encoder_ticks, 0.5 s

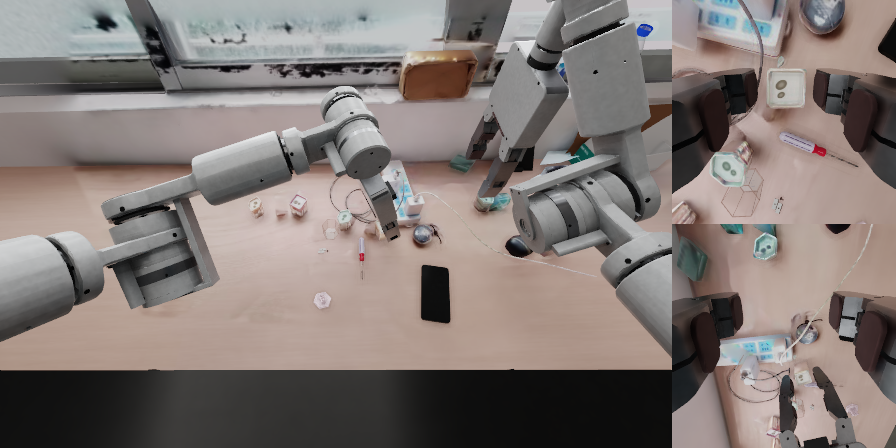R joints 166 -98 69 59 22 -132 -64, 578 -352 201, 0 -2 -100, -100 0 0, 101. L joints -137 -115 159 -59 -35 80 -4, 525 -138 51, 12 -28 -95, -94 -33 -2, 73. Torso joints 323. Base. Head 0 58. Camera 65 -1 794, 53 0 -85, 0 -100 0
3931,930,2838,2719,2301,550,1324,101,488,735,3861,1379,1655,2957,2006,73,323,0,0,2048,2048,2707

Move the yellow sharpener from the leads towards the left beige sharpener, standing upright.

3931,930,2838,2719,2301,550,1324,101,495,737,3865,1385,1660,2946,2009,71,323,0,0,2048,2048,2707
